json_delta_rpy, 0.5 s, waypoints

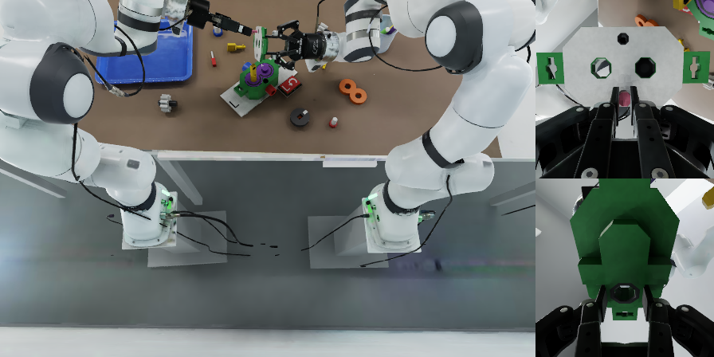R 368 13 231, -26 91 34, -72 5 -69, 40. L 406 71 241, -11 -94 -34, 70 17 -70, 14. Camera -281 14 1001, 31 -1 -95, 1 -100 1

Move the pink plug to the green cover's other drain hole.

{"right": {"position": {"x": 0.0, "y": 0.5, "z": -0.1}, "rotation": {"roll": 0.2, "pitch": 0.0, "yaw": 0.4}, "grip": 0.01}, "left": {"position": {"x": 0.1, "y": -8.0, "z": -2.0}, "rotation": {"roll": -0.2, "pitch": -0.5, "yaw": 0.2}, "grip": 0.00}}
